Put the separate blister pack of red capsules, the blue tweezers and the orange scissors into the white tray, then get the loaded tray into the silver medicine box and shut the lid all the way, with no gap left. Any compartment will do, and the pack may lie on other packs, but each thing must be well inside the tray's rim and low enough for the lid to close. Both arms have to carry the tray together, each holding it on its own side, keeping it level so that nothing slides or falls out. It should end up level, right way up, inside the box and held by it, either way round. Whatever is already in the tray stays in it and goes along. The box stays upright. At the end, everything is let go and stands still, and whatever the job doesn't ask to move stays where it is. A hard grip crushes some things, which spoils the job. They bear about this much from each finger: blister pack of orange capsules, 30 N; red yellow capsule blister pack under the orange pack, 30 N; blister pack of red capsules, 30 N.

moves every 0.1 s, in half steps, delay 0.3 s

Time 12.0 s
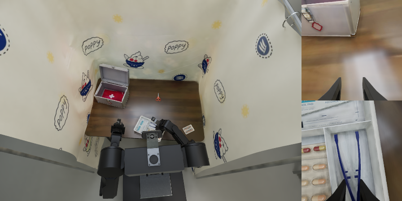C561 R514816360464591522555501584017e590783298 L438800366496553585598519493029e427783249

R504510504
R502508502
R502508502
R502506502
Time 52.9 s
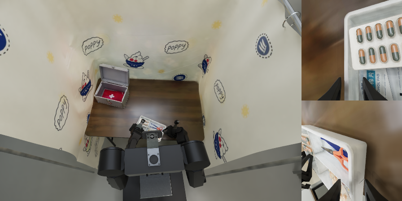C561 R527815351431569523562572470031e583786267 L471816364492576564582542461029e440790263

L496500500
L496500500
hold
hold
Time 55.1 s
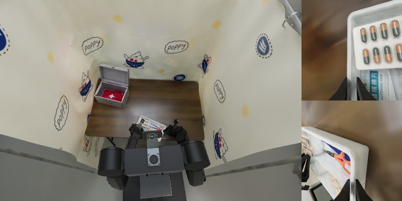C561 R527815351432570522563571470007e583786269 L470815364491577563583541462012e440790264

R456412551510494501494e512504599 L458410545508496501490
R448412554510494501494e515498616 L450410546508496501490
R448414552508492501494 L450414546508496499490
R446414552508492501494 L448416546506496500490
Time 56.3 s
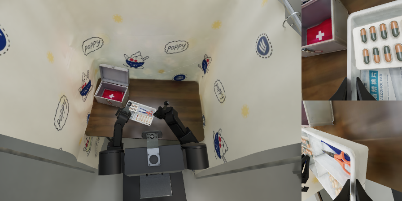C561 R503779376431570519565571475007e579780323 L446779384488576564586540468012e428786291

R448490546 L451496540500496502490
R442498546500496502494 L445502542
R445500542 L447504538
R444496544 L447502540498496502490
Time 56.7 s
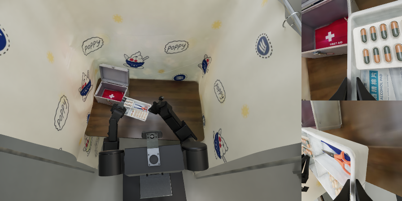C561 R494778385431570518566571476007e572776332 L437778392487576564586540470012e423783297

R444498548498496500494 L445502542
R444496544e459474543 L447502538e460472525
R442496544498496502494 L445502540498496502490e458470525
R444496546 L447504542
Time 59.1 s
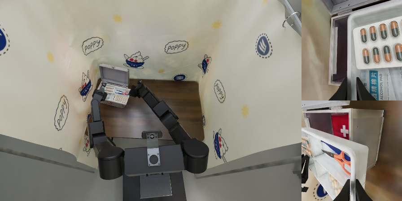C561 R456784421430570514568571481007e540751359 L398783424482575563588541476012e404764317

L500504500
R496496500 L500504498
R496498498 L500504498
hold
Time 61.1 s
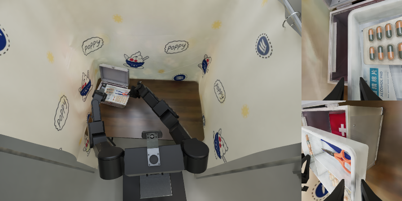C561 R456784420430571512568571480021e542750360 L397784422480577560588542476021e405764317

R513514485 L556472498495502467500
R497514486e510504499 L530482500498498480500
R495510486e510500501 L528486502499500482500
R501508492 L528490496496500480500
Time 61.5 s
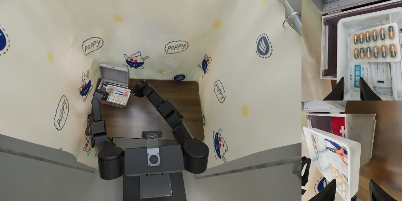C561 R463780421430570513568571481044e548751360 L406779420491583555593527474021e407766319

R508504503 L530490498496498480500
R506506500 L526490502499498484500e498494504
R504504500 L522488504499500486500e488490501
R500504498 L514492497496502494500
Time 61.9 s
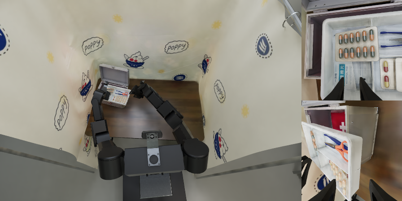C561 R462781419429570512567571482044e548751360 L411779418501586551595515473021e410767320

R498504496 L504488498499498492500
R498502496e510492505 L508488499499500490500
R498502496e511492507 L512488501499500490500e482488501
R504498504 L506488502501498492500e474484498
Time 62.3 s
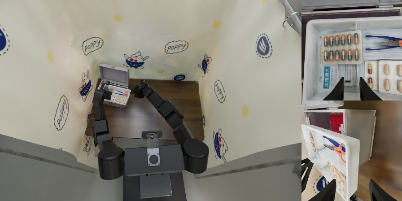C561 R463781419430570512568571482044e549751360 L416779418509587549596506473021e410766321

R500492506 L496492500
R500492506 L492488501
R500492506 L498490504
R498492504 L498490504
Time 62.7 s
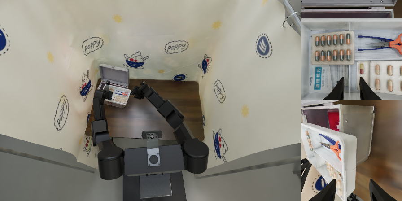C561 R462783418430570511568571481044e550750360 L418779417513587547596500473021e408765321

R500494502 L498490502
L496490502
L496492502
L498496502
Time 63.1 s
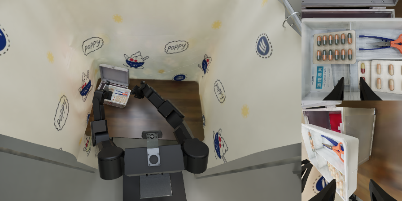C561 R462782419430570512568571481044e550750361 L418779417513587548596500473021e408765320

hold
hold
hold
hold
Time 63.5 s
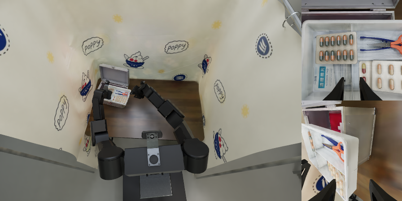C561 R462782418430570512568571481044e550750361 L418778418513586549596500473021e407765321

L500514502
L500524502
L498532498
L496536496e483492493
L498536494494498502500e479490490
L493536489494498504500
L495534492
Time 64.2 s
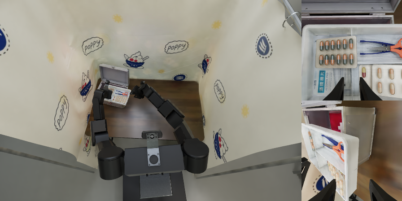C561 R462782418430570512568571481044e550750361 L419779420514584551596500473021e407764320

L499540490494500500500
L497542490492500501500
L497534490494500502500e491496493
L499526490e491496493
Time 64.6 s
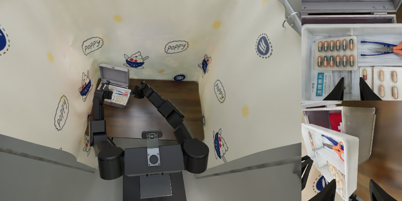C561 R462782418430570512568571481044e550750361 L418782420514585551596501473021e404763320

L495522488494500502500
L495518492
L499518492
L499518492
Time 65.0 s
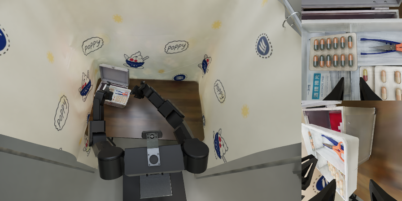C561 R462782418430570512568571481044e550750361 L418783420513585551596501473021e403762319

L498518494
L498512496
L500506498
hold
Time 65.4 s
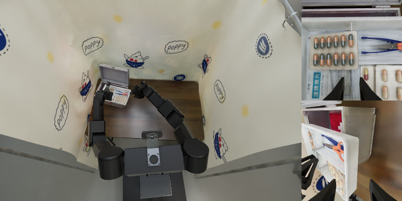C561 R462782418430570512568571481044e550750361 L418785419513586549596501473021e403762319

hold
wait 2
L502500500500500500479
L502500500500500500479
L500500500500500500492
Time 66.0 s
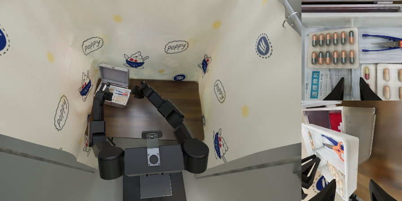C561 R462782418430570512568571481044e550750361 L418785419513586549596500473021e403763319

hold
hold
hold
hold
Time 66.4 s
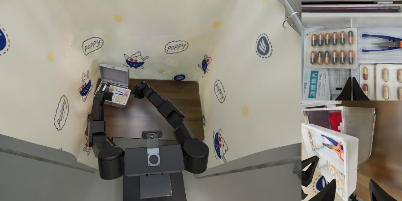C561 R462782418430570512568571481044e550750361 L418785419513586549596500473002e403762319

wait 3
L487498513
L474498526
L465502533
L462502529
L464502521
L469502518
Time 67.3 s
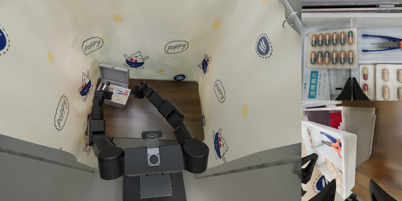C561 R462782418430570512568571481044e550750361 L416785422514586549596500472002e403760321

L475502510e485476511
L479502508e485476509
L479498508498496502499
L477500510
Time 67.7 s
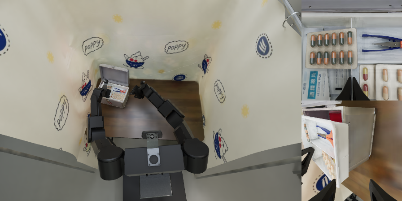C561 R462782418430570512568571481044e550750361 L412786426514586549596500472002e402757325

L477498512
L479492514
L483486513
L487484509
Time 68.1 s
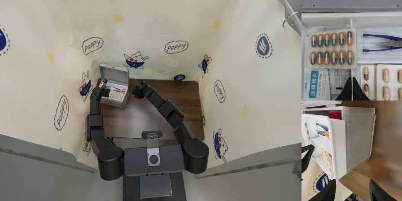C561 R462782418430570512568571481044e550750361 L410788427514587548596499474002e401754326

L489484507
L489484507
L489484507
L489484507
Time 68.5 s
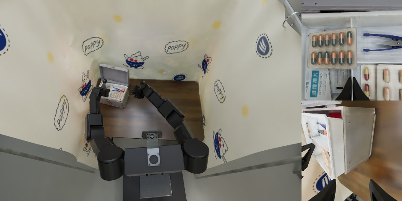C561 R462782418430570512568571481044e550750361 L409788428513587547597500474002e400753327

L491484507
L498486506
L502490504
L502496502
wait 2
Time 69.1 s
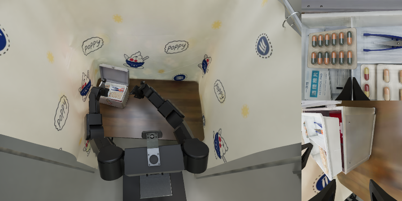C561 R462782418430570512568571481044e550750361 L408787429512587548597500475002e400752327

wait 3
L498504502498500500499
L496514504
L496518504496500500499
L498524500492500499499
L498518502492502499499
L496510504494502500499
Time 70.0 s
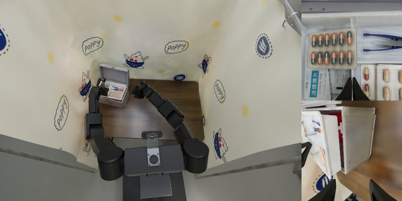C561 R462782418430570512568571481044e550750361 L407788429512587547597500475002e400751329

L496508504496500502499
L498512502496500504499
L502516500496500506499
L504520500498500506499
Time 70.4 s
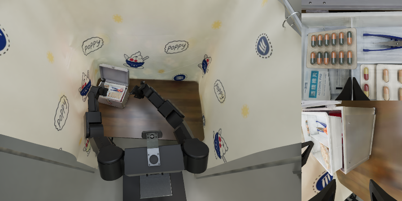C561 R462782418430570512568571481044e550750361 L405789430512589545596500474002e400750330

L506522496498500506499
L506526494496500506499
L510524499496500504499
L512522503
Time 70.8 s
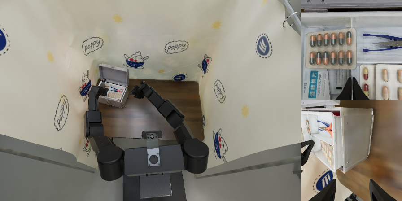C561 R462782418430570512568571481044e550750361 L404790430508589544596504474002e400749331

L512524501500500500499
L512522501506500498499
L508520495
L509524489504500496499
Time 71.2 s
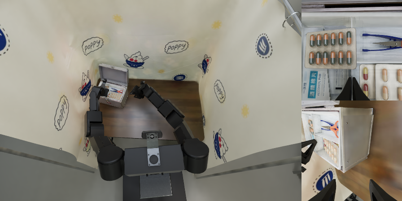C561 R462782418430570512568571481044e550750361 L404792431506590544596506474002e401749331

L509526491508502497499
L509526491506502496499
L507518489
L507516491
